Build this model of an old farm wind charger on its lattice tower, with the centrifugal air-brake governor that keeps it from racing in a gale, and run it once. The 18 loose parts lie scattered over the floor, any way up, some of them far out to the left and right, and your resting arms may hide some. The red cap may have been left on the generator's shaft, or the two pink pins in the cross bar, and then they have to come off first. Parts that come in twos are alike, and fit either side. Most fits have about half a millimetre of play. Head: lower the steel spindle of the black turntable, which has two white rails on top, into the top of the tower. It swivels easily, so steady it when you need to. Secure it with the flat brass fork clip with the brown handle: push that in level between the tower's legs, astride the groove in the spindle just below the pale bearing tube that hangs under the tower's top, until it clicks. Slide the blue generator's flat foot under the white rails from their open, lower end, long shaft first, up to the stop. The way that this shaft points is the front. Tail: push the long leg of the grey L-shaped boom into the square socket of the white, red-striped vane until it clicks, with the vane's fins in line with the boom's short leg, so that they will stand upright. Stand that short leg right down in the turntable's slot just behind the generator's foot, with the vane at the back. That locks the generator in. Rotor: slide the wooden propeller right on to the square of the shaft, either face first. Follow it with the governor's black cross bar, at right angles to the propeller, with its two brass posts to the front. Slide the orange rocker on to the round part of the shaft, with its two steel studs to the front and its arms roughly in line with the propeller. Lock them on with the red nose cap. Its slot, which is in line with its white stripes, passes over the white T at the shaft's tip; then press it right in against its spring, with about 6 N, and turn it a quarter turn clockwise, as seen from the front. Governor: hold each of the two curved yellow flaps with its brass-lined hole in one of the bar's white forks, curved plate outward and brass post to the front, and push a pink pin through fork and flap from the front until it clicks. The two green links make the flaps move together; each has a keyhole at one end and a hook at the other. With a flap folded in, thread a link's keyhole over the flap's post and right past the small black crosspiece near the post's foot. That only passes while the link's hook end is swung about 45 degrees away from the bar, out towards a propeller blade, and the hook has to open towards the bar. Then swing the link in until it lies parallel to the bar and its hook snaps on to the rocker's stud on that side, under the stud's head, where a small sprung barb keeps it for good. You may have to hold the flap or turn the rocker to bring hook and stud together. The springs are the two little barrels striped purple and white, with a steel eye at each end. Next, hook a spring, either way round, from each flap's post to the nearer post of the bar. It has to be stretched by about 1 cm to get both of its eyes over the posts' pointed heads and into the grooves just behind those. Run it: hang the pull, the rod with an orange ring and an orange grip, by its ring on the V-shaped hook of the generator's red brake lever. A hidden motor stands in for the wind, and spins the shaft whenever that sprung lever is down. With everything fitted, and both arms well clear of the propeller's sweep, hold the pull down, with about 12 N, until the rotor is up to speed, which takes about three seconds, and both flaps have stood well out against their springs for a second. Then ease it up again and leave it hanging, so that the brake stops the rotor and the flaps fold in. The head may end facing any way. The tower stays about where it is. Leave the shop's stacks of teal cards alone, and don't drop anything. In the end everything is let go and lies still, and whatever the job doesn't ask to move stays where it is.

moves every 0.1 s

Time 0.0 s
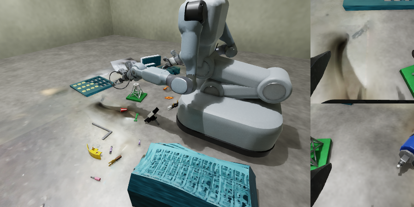C533 R509641616427561530537499593102e653580575 L427638541436558551564501577101e544594444

R510494505500499498500 L504496489500500498500
R520488511500497497500 L509493478501499497500
R526482516501496496500 L510490469501499496500
R529481516501497495500 L512490468500499495500e505486468
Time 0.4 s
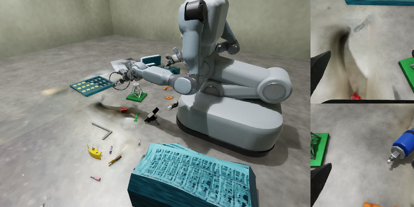C533 R516638620429564527533498594102e658575579 L430637535439560552563497577101e547592439

R529480515501497495500e524466528 L510487467500499496500e503483465
R519487510501497497500e517472528 L507492479
R519487511501497497500 L508493479500500497500
R525485511500497496500 L512491474501500496500
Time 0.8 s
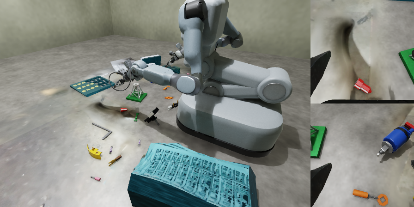C533 R527631625431569524529496596102e666562589 L434633523442563552562493578101e548586428

R529481516501496495500e519457525 L511488466501499496500e504477465
R519488510501497497500e513464525 L508493478500499497500e496479468
R519488511502497497500 L506493477499500498500
R525486511500497495500 L512491475501500496500
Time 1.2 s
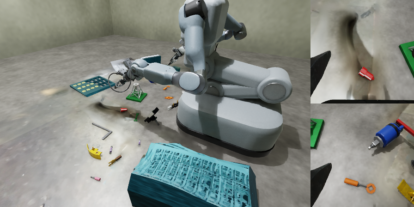C533 R536626630434572521524494597102e672548596 L438629513445566552561489578101e549579416

R529481516501497495500e514455514 L512490467500499496500
R519487511501498497500e509462515 L508492478e497473471
R520489510501497496500 L508493478500499497500e493467467
R525485512500496495500 L512493473500500496500
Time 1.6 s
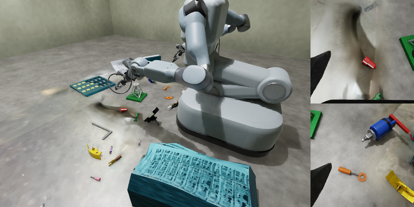C533 R544621633437575519521492598102e676536599 L441626504448568552559485579101e550570407

R529482517501496495500e510463498 L512491468500500496500
R520488512501498497500e506469502 L507492478e500471478
R521489511501498496500 L507492477500499497500e497466477
R525485512500497495500 L511492472500500496500
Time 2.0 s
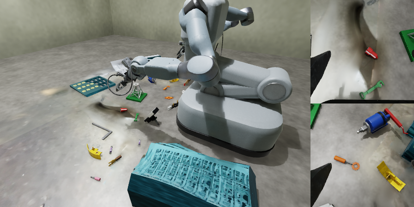C533 R553615638440579516516491598102e679525598 L445623494451570552558481579101e552558398

R529481517501497495500 L512491468500500495500
R520488513501498497500e504474498 L508493478499499497500e501469484
R521489514501499497500e502472499 L507492478499499497500e500465483
R527487514500497495500 L512492473500500496500
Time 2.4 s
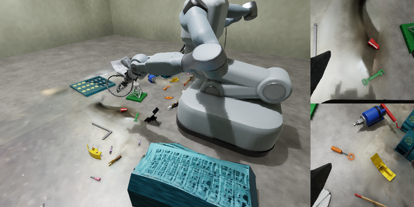C533 R562609642444581514511490599102e681515596 L449620484455572552556478580101e554546392

R531483518501497495500 L512491467500499496500
R521488515501499496500 L508495477500499497500e504469490
R520488514501498496500 L507494478500499497500e500464489
R525485514501497496500 L511493471499500495500
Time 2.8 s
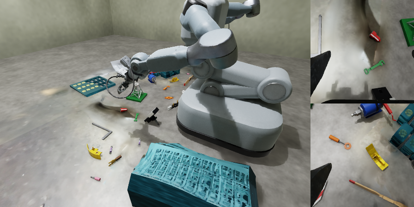C533 R571603647448585512506490599102e682510592 L453617475458574553554474580101e558534389

R531482519501498495500 L512491466500499495500
R521489513501499497500 L506494476e505472495
R520488514501498497500 L507495476500499497500e501467494
R526485513500497495500e502501493 L512493471500500495500
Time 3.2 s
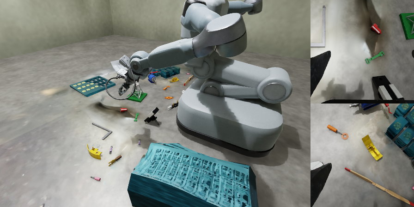C533 R582597652453588510500489599102e683506589 L457613463463576554552469580101e561523387

R531482520501497495500e503504492 L511491465500499495500
R518487515 L506495475499499497500e502473498
R514490512501500498500 L506495476499499497500e499468498
R513492508500499498500 L511494475500499496500
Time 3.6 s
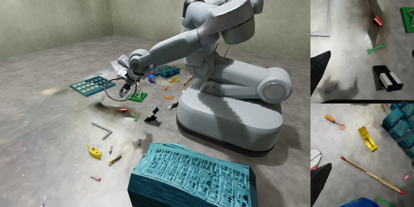C533 R589592657456590509497489599102e684506587 L461610453466577554550466580101e564513386

R513492508501499498500e501508497 L508493473500498497500
R512494507e502512496 L507495478500499497500e503483501
R506494506500500500500 L505496485e499484500
R503497504 L504497487499500498500
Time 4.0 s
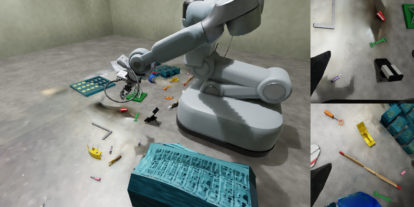C533 R593590659458590509496489599102e684508586 L464608446469578553548464580101e566507387

R501499502 L503497490
L503497490500499499500
Re500508499 L503498491
Re500509499 L503498491500500498500
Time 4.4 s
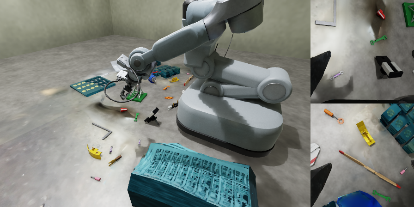C533 R594590659458590509495489599102e684509586 L465607442470579554547463580101e567506387

L503498492
L502498492
L502499495
L501500496
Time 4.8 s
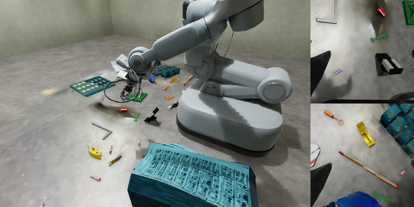C533 R593590659458590509496489599102e684510586 L466606440471579553547463580101e567505387

hold
hold
hold
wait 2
R500505495499500503500 L496497500499495499500
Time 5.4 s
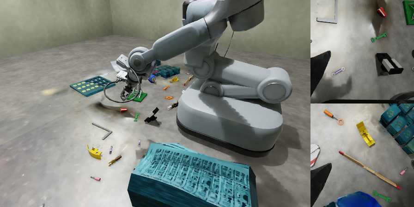C533 R593590659457590508496489599102e684511585 L465606439470580553545463581101e567505387

R501510490497501507500 L491495500498491499500
R502517484494503511460 L486491503497488500460
R502522481493503514460 L483489504495485500460
R502524479493503515460 L482487506495485500460e498496500
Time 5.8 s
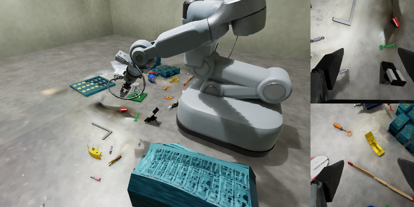C533 R594597652443582503499496600067e686516578 L459603438461583540526468591066e570508388

R502524479492504515460 L482486508496485500460e490489498
R500524477491503515460 L484490505494485499460
R499524476491503515460 L484490506494485499460
R490520475491501508467 L484489508496487500468
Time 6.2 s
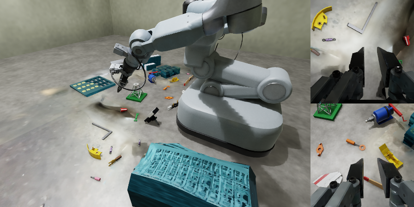C533 R593606643428569496503508600013e686523571 L452599438455586523502475597010e565507387

R482515474491499502480 L485489507496488501483e482501496
R478507477494497501495 L488492505497491500500e483501497
R474502479495496496500 L489493506497491500500
R470498480495495491500 L487492503496489500500
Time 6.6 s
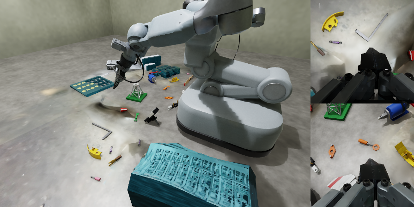C533 R587610635429570489502517598000e686525573 L448597438452587512487480597000e559507386

R470495481496494492500 L489491506497491500500
R475496484497495494500 L486491505496490500500e474516498
R480497487497495494500 L486491504496488500500e470519498
R484497490498496496500 L488492508498491500500
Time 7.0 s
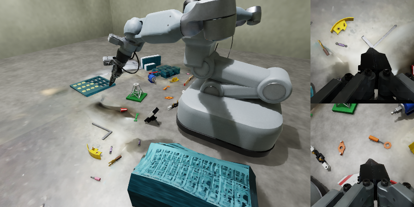C533 R577609629439576480498523597000e684522584 L443593439452587498470486594000e549512385

R491498495 L490494505498492500500
R497499498 L489493503497492500500
R498499499e499490506 L490493503498493500500
R498499499e499488507 L491494503498494500500
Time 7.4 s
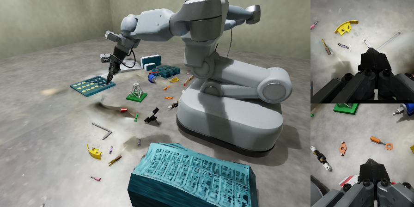C533 R575609628440577479497524597000e683521587 L439591440453588488458490590000e538513385

L494496501499496500500
L494496502499496500500
L494496500498494500500
L492495503498495500500
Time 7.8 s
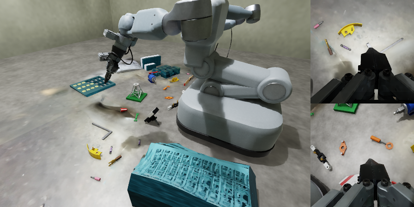C533 R575609628440577479496524597000e683519587 L437590440454587483451492587000e532513386

Re499489506 L495497502499497500500
Re499490505 L497498502
hold
hold
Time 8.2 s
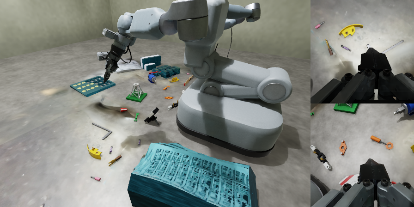C533 R575609628440577479496523597000e683517588 L436589440455587481450492586000e529513387

hold
hold
hold
hold
hold
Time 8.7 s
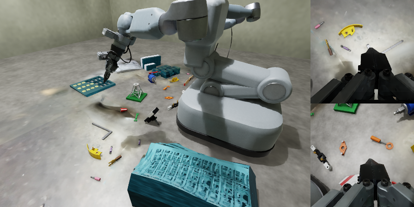C533 R575608628440577479496523597000e683517588 L436589440455587481450492586000e529513387

hold
L502503502500504500500
L505506504499509500500
L510510505499514500500
L513513507499518500500
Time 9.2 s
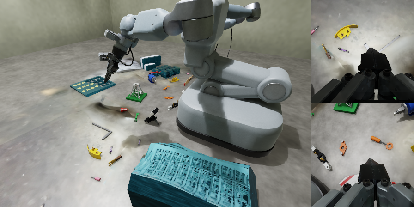C533 R575608628440577479496523597000e683517589 L436591442451586488464492593000e534513386

L514514507498519500540
L514515508498519500540
L515515508498519499540e525503499
L515515507498519499540e524503499
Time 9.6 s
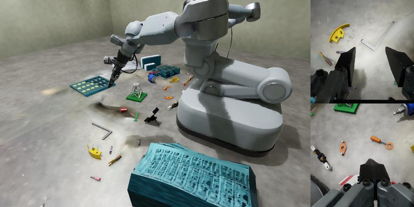C533 R575608628440577479496523597000e683517589 L441596445448586500492496600046e544512385

L513513509499519500540
L514514507499519500529
L515515506499518499513
L515515505498518499500
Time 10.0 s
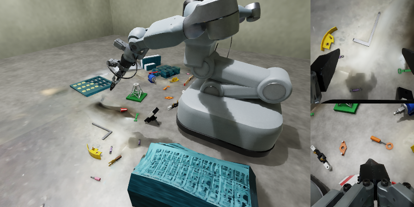C533 R575608628440577479496523597000e683517589 L445600449449585513521497598081e551510385

L514515505498518499500
L514515504498518499500
L513515503498518500500
L514515504498518499500
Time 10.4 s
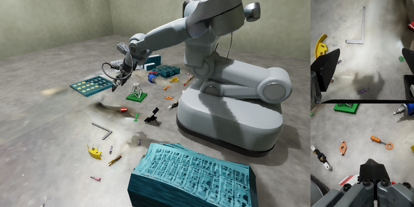C533 R575608628440577479496523597000e683517589 L449605453453585525547500588081e552507385

L514515504498518499500
L512514505498519500500
L513514505498519500500e499503500
L513514504498518500500e500509499
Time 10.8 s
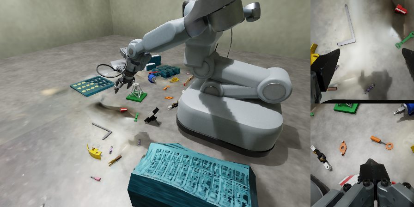C533 R575608628440577479496523597000e683517589 L454610455461585535571503571081e550505385

L511513506499517500500
L510513506499518500500
L512514506498519499500e493509499
L513514504498519499500e496515499
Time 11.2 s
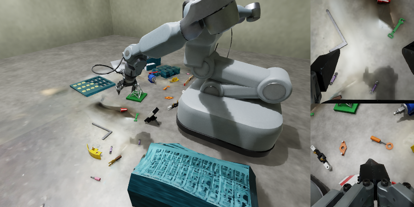C533 R575608628440577479496523597000e683517589 L458615458472586543587505548081e547507385

L510511507499518500500
L510512506499518501500
L511513506498519500500e488510500
L513515504498519499500e489513500
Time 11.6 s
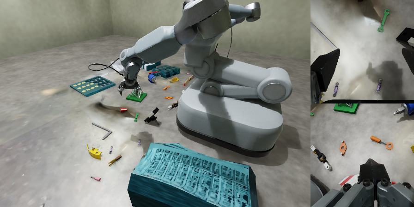C533 R575608628440577479496523597000e683517589 L462620461484587547597507522081e542510385

L509512508499518501500
L511513506498518501500
L513513506498519500500
L513514505498519499500e481506503
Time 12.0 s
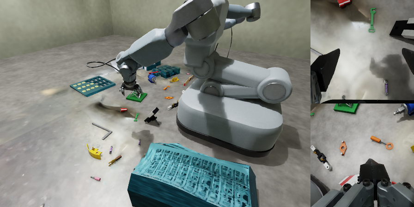C533 R575608628440577479496523597000e683517589 L466624465495587548599509494081e534511386

L513514505498519499500e481508503
L510512506499519500500
L511512506498519501500
L511513505498519501500
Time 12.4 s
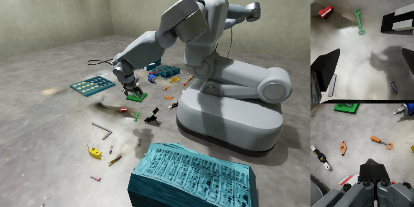C533 R575608628440577479496523597000e683517589 L470629468507588546594510466081e525513388

L514513506498519500500
L513514504497519500500
L514514504498519499500
L513514504498519499500
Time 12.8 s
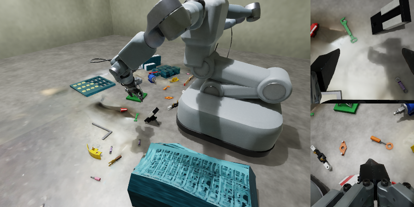C533 R575608628440577479496523597000e683517589 L474634471519589541580510441081e513512392

L513514503497519500500
L513513505497519500500
L514513505498519500500
L513513504498519500500
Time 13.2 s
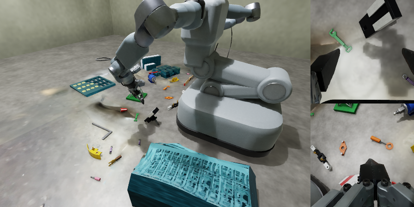C533 R575608628440577479496523597000e683517589 L478638474527591533563509423081e503512396

L513514504498519500500
L512513505498519500500
L513513505498519500500
L513513505498519500500
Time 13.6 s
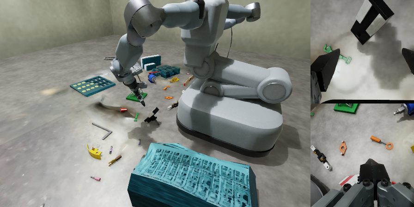C533 R575608628440577479496523597000e683517589 L482643476533592522539508408081e492512404

L513513505498519500500e470496526
L513513504498519501500e470495529
L511512503497520501500
L513511505498520500500
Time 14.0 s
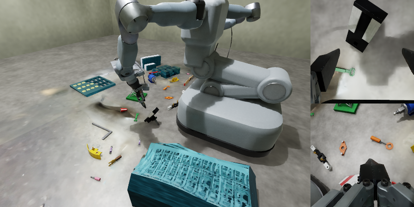C533 R575608628440577479496523597000e683517589 L487648479537593508508505400081e480511417

L513512506498520500500
L514513504498519500500
L513513505498519500500
L512511504498518500500e479500536
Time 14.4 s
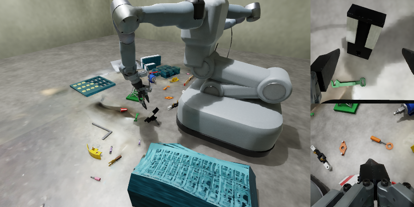C533 R575608628440577479496523597000e683517589 L490653482536593497483503401081e472513427

L509507503499511500500e484496528
L506506500499509500500
L505507500499510500500
L507506502499510500500
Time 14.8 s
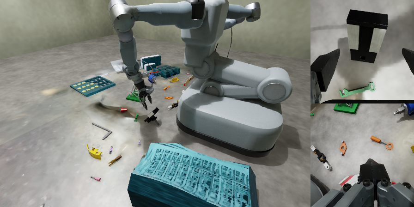C533 R575608628440577479496523597000e683517589 L493655483535593490467502406081e467513437

L506506502499508500500e491499524
L505504501499505500500e492496520
L502503499499505501500
L503504500499507501500
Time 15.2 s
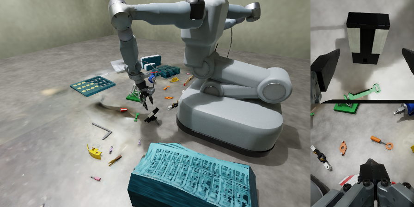C533 R575608628440577479496523597000e683517589 L494657484533593485457501410081e464512445

L506504502499507500500
L505503500499504500500e496499514
L503502498e498497508
L501500498
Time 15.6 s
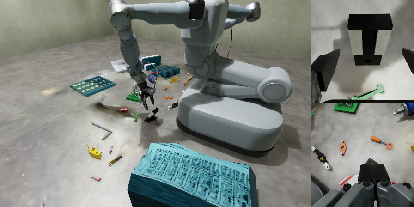C533 R575608628440577479496523597000e683517589 L495658485532593483453500412081e462512449

hold
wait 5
L504510498
L507518496
L509518495
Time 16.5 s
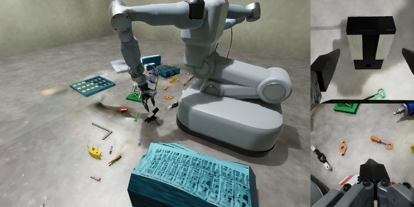C533 R575608628440577479496523597000e683517589 L497662484532593483453500412081e462514451

L506515497e496506516
L504513498e496503519
L503511495
L502510496
